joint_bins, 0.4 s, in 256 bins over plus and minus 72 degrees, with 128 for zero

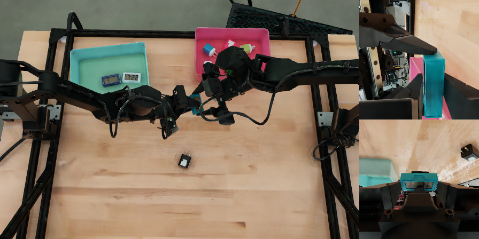R joints -16 95 57 -5 -23 -21, 64 -24 126, -18 73 -66, -97 -24 -1, 59. L joints 5 103 43 40 -9 87, 60 -13 122, 22 -91 -34, -8 33 -94, 16. Camera -224 27 899, 29 0 -96, 2 -100 0

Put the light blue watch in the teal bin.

128 128 128 128 128 128 255 128 128 128 127 128 128 0
